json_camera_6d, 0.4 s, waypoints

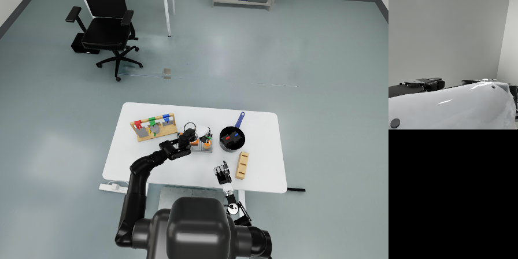R 166 188 1008, 4 -85 -52, 3 -52 85, 23, tips -54 115 196, -56 176 187, -63 128 153, -84 130 144, -104 131 134. L 89 57 1126, 62 53 58, 33 -85 41, 6, tips 38 134 189, 45 174 196, 56 130 159, 76 134 150, 96 137 141. Camera 1147, 2 -43 -90
{"right": {"position": [0.166, 0.188, 1.008], "rotation": [0.999, 0.054, -0.003, 0.030, -0.519, 0.854], "gripper": 0.023, "thumb": [-0.054, 0.115, 0.196], "index": [-0.056, 0.176, 0.187], "middle": [-0.063, 0.128, 0.153], "ring": [-0.084, 0.130, 0.144], "little": [-0.104, 0.131, 0.134]}, "left": {"position": [0.089, 0.057, 1.126], "rotation": [-0.711, 0.062, 0.700, 0.332, -0.849, 0.412], "gripper": 0.006, "thumb": [0.038, 0.134, 0.189], "index": [0.045, 0.174, 0.196], "middle": [0.056, 0.130, 0.159], "ring": [0.076, 0.134, 0.150], "little": [0.096, 0.137, 0.141]}}

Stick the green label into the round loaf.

{"right": {"position": [0.167, 0.188, 1.008], "rotation": [0.998, 0.055, -0.004, 0.032, -0.520, 0.854], "gripper": 0.029, "thumb": [-0.054, 0.116, 0.196], "index": [-0.056, 0.175, 0.187], "middle": [-0.063, 0.128, 0.153], "ring": [-0.084, 0.130, 0.144], "little": [-0.104, 0.131, 0.134]}, "left": {"position": [0.089, 0.059, 1.134], "rotation": [-0.721, 0.056, 0.691, 0.334, -0.845, 0.417], "gripper": 0.000, "thumb": [0.038, 0.134, 0.189], "index": [0.045, 0.174, 0.196], "middle": [0.056, 0.130, 0.159], "ring": [0.076, 0.134, 0.150], "little": [0.096, 0.137, 0.141]}}
